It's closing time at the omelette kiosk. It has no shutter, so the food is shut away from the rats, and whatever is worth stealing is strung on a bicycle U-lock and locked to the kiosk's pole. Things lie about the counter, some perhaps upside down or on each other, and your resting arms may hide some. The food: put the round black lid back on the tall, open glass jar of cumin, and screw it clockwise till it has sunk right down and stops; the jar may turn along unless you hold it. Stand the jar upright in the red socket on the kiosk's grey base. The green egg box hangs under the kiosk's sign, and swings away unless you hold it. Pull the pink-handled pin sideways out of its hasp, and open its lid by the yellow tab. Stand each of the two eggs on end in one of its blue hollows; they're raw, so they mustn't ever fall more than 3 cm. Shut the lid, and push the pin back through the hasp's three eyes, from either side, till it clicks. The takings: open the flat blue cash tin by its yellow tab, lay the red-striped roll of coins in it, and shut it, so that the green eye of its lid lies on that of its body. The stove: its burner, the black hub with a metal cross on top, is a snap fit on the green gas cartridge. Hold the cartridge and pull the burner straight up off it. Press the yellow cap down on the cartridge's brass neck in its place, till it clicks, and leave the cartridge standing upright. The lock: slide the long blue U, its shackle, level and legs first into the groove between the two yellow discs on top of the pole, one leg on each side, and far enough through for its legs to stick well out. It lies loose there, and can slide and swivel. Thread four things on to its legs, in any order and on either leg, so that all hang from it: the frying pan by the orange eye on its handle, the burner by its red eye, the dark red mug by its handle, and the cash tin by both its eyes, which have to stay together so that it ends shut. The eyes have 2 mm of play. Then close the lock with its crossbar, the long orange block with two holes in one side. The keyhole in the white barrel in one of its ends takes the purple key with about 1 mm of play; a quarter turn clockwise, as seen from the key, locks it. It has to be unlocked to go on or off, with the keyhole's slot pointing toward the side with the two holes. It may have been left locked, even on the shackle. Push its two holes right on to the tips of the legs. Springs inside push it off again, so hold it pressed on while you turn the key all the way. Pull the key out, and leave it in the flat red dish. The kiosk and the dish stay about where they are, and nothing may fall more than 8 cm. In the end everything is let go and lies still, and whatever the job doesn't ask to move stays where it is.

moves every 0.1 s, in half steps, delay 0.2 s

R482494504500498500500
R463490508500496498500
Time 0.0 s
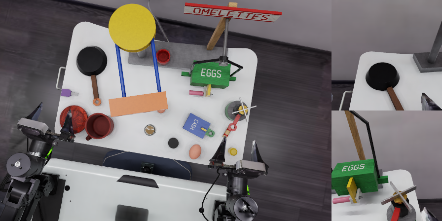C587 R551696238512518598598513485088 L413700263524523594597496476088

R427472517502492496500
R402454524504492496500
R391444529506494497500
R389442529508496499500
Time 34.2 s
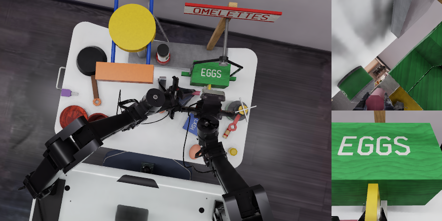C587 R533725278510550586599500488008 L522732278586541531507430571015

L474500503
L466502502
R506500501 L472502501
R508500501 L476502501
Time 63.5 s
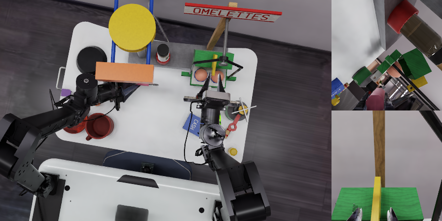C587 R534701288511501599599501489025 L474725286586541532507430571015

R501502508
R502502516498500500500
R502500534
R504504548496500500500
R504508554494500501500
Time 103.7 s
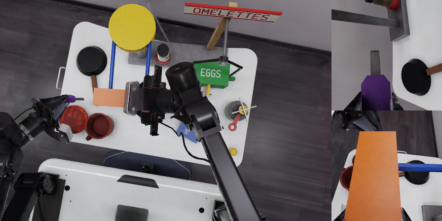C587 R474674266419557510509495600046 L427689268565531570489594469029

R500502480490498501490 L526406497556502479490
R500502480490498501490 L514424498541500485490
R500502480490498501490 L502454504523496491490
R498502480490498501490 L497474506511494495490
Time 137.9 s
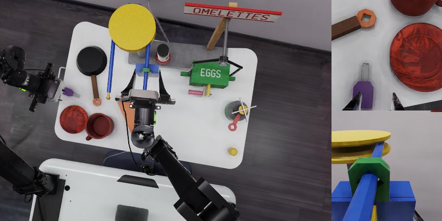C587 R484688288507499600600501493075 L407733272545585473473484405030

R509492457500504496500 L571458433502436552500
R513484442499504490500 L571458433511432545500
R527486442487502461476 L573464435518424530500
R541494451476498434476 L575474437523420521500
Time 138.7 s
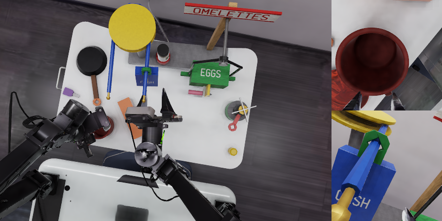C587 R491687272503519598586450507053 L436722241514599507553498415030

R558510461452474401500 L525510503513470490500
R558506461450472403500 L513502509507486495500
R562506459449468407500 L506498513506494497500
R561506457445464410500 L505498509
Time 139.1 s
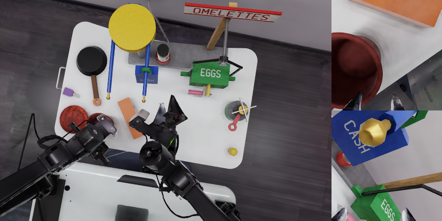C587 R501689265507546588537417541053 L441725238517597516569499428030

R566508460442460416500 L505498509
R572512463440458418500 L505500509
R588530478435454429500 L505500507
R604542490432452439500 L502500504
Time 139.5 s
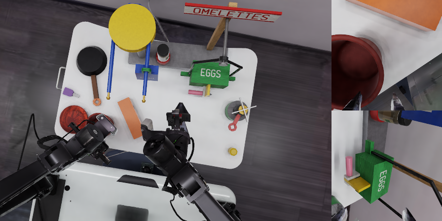C587 R512690258517571569482434573053 L442724239518597518570500429030

R615550501432448456500
R616552507432444468500
R616554509436442483500
R614554509441438495500
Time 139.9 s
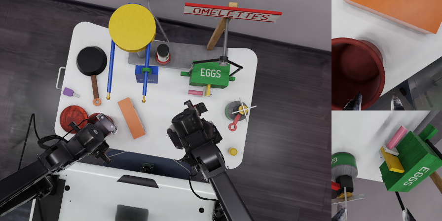C587 R533700258523590537446480582053 L442724240518597518570501429030

R608552507449438508500
R604550508458440517500
R575536505472452517500
R553524502482464514500
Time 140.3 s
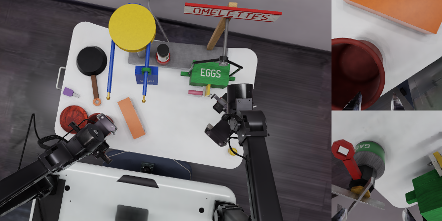C587 R555711261509599510421501561053 L442724240518597518570501429030

R522508499491478507500
R509502495496490500500
R501498494
R502496496
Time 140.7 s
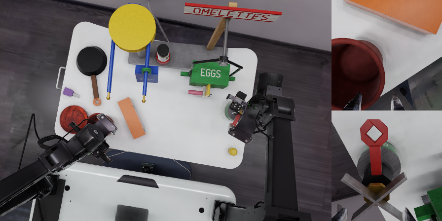C587 R561714261500600504413499549053 L442724240518597518570501429030

R504496496
R504496496
R504498498
R504498498
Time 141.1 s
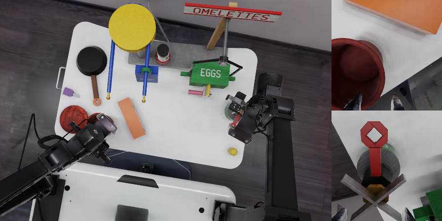C587 R561714261500600503413499549053 L442724240518597518570501429030

R504498498
hold
hold
hold
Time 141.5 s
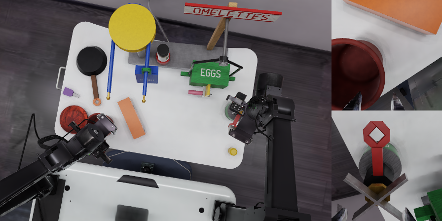C587 R561713261501600503413500549053 L442724240518597518570501429030

hold
L500506502
L502512502
L506526503
L507538505
L509542507
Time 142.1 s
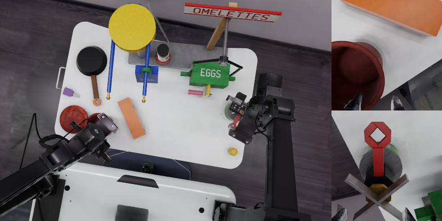C587 R561714261502600503413500549053 L443727240518597518570501429030

L511540509
L509530507
L506522503
L502512502
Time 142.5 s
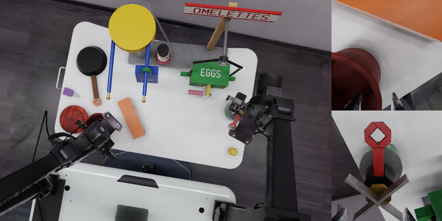C587 R561714261502600503413500549053 L444734241518597518570501429030

L498506500
L498502498500498500470
L496502498500498502470
L496502498498500502484
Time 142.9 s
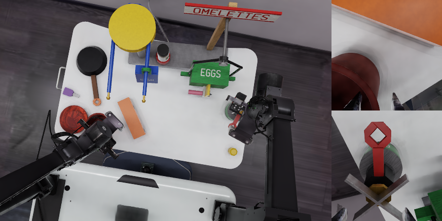C587 R561714261502600503413500549053 L445735242518596519570501429016

L496502496498500500494
L498502496498500500494
L498502496498500500494
L500492496
L504482496
L508468497491488495494
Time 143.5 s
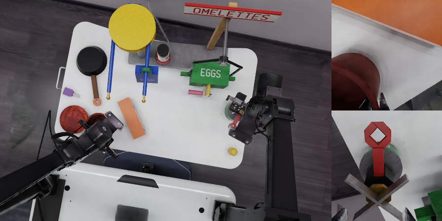C587 R561714261502600503413500549053 L445735242518597519570501429007

L514456502486476488494
L515464504475458479494
L511476505467446474494
L511482505460438470494
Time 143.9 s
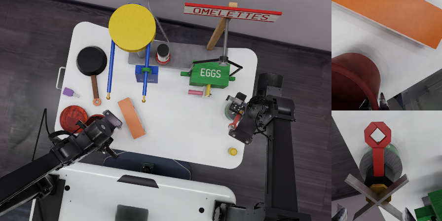C587 R561714261502600503413500549053 L446729241522597512579490440007

L515482504458438471494
L517482504456438469494
L517482504454438471494
L517480504452440469494
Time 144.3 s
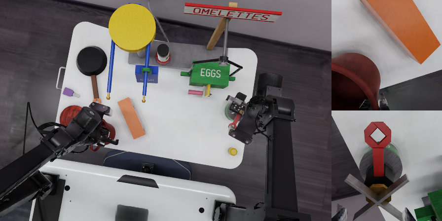C587 R561714261502600503413500549053 L447727242536593499592465481007

L519480506452440469494
L520472512452442469494
L518466514450444470494
L517446528448446468494
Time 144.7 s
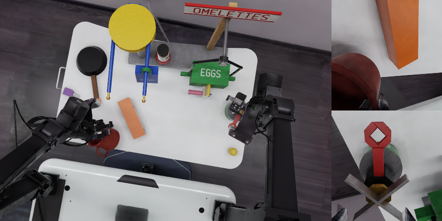C587 R561714261502600503413500549053 L448724244553584490582452530007

L517428544446446466494
L516416550443448464494
L514412549439452465494
L514410549439456465494
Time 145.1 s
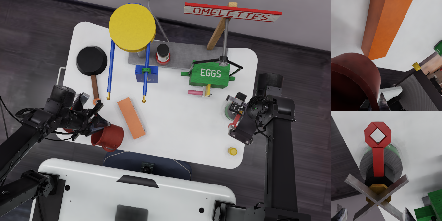C587 R561714261502600503413500549053 L450714252571570488555456571007

L514408549439458463494
L514410547439462463494
L514412547441466463494
L510430533454478469494
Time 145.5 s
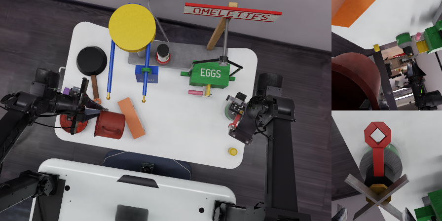C587 R561714261502600503413500549053 L451700263585551490524479595007

L508448519469486475494
L507466505482494484494
L506476501493500489494
L506480497497502490494
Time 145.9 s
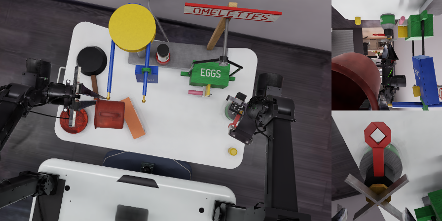C587 R561714261502600503413500549053 L452693268591540492510498600007

L506480497499502490494
L506480497499502490494
L506482497499502490494
L504486498499502492494
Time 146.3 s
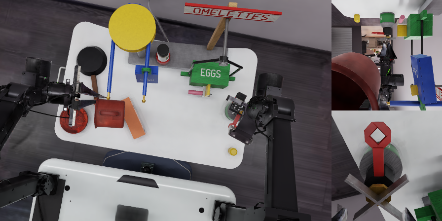C587 R561714261502600503413500549053 L452692268592539492510499600007

L502490500
L502494500
hold
hold
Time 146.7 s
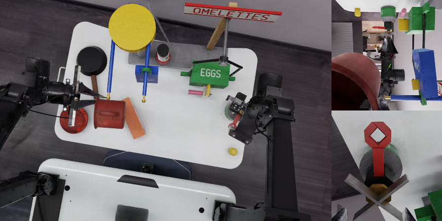C587 R561714261502600503413500549053 L453690268593536491510499599007

hold
L500498504504500500494
L501498510506502499494
L503494522514502500494
L502494530520504500494
L502498538518504500494
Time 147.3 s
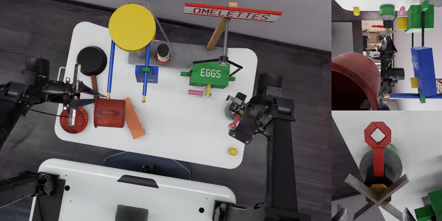C587 R561714261502600503413500549053 L453689270593535491511496599007

L503500542516502500494
L503502544508500501494
L504502548
L502504550
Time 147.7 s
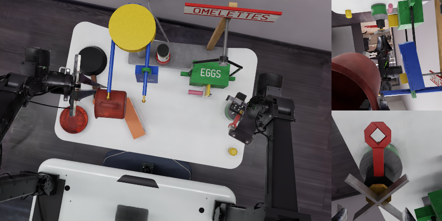C587 R561714261502600503413500549053 L454688278593535493512486598007

L502502550
L504504554
L505504558
L505506558
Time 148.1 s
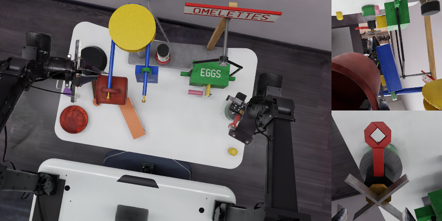C587 R561714261502600503413500549053 L455688288593535494512486598007

L504504552
L502504538
L502504530
L501504528
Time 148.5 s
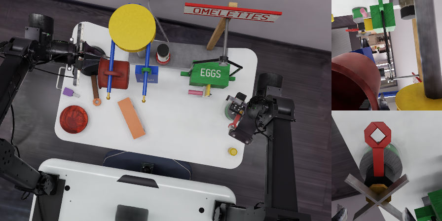C587 R561714261502600503413500549053 L456689299593536494512486598007

L503504524
L502502520
L502502516
L499502512
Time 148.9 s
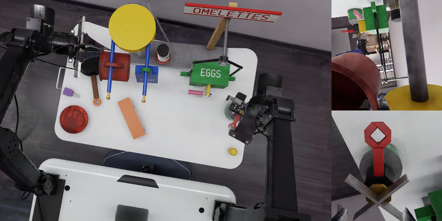C587 R561714261502600503413500549053 L456689304593536494512486598007

L499502510
L499502512
L502502514
L501504510
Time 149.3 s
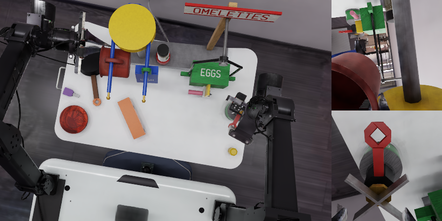C587 R561714261502600503413500549053 L457689306593536494512486598007

L500502504
hold
hold
hold
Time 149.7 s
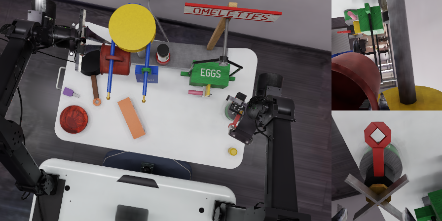C587 R561714261502600503413500549053 L457689307593536494512486598007

hold
L500502500502502500520
L500502500502502500520
L498504500502500502514
L496510502
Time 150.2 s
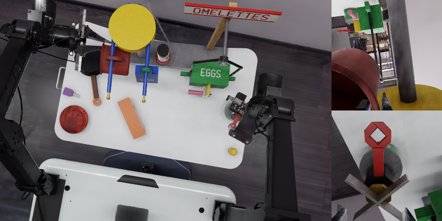C587 R561714261502600503413500549053 L457688307594534493513485598024

L496510502
L498508502
L498506502
L488498501
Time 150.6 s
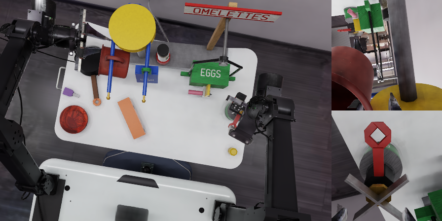C587 R561714261502600503413500549053 L457689307593535493513485598025

L478494501
L456486501
L439482499502502502500
L429490480523512507511
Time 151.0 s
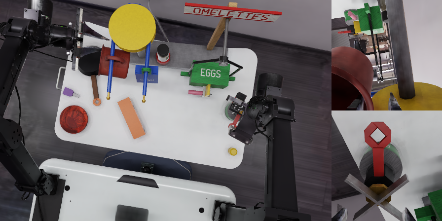C587 R561714261502600503413500549053 L451687308593536494512484598025

L429502462542522511511
L433518445562536517506
L434524437579548519500
L445530442587558520500
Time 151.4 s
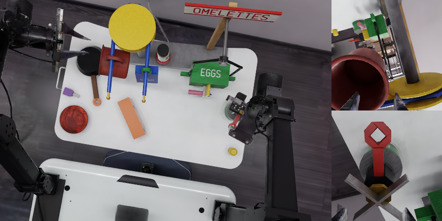C587 R561714261502600503413500549053 L438688304590543493524464590036

L456536453587562520500
L468542464585566518500
L474546471585570518500
L477546477582572516500
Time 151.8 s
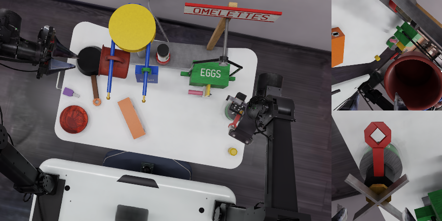C587 R561714261502600503413500549053 L429695295580559488557432546036

L477546477581576517500
L477546477576578515500
L475546479574582515500
L475546479570584516500
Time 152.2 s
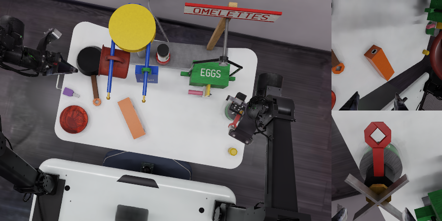C587 R561714261502600503413500549053 L424706289566574486569433472036

L478546480568586516500
L478546480562588517500
L476546481560592517500
L480544482554594516500
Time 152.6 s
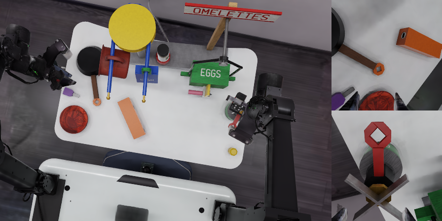C587 R561714261502600503413500549053 L420714285552584486548458423036

L484544486550596516500
L500542496546598517500
L511538505542600517500
L523536511536600518500
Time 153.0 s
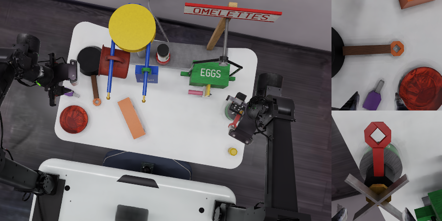C587 R561714261502600503413500549053 L417723282536593487495488401036

L525540511533600520500
L527542509529602521500
L525540511527602521500
L523540511523600521500
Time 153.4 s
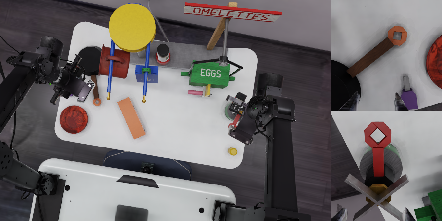C587 R561714261502600503413500549053 L423730284518598492436505424036

L523538511521596522500
L517530508514574516500
L511520507510552513500
L502510504505528507500
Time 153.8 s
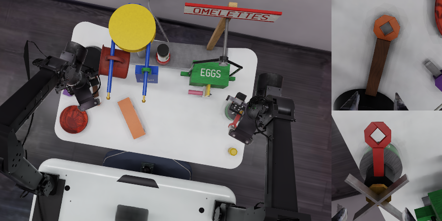C587 R561714261502600503413500549053 L429736286504600499404503473036

L496506500501512506500
L498504496
L498502496
hold
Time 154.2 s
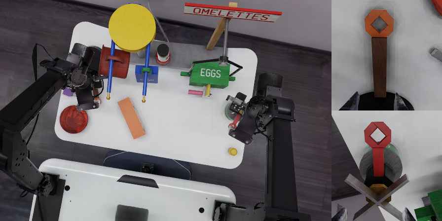C587 R561714261502600503413500549053 L429738287501600500401501484036

hold
hold
hold
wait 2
L500510500
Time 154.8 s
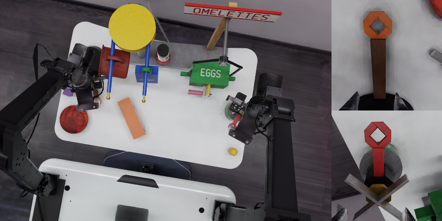C587 R561714261502600503413500549053 L429738286500600500401500485036

L500518500
L500534500
L500546500
L502546502
L502538504
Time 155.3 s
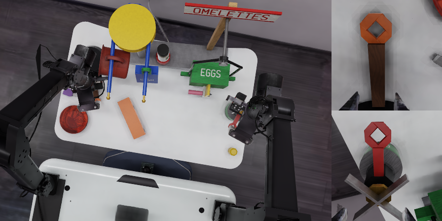C587 R561714261502600503413500549053 L428744286500600499401500485036

L502522504
L500514502
L500506500
L500504498
